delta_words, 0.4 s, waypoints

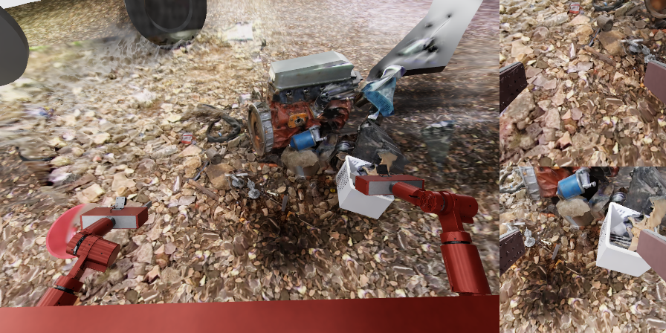R 400 684 496, -1 67 74, 100 0 2, 94. L -421 742 421, -4 68 73, 100 4 2, 94. Base. Camera 1375, -1 78 62, 100 2 0

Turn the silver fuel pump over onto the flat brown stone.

R up 1 away 1 tipaway 0 close 1 L tipaway 0 B516511495
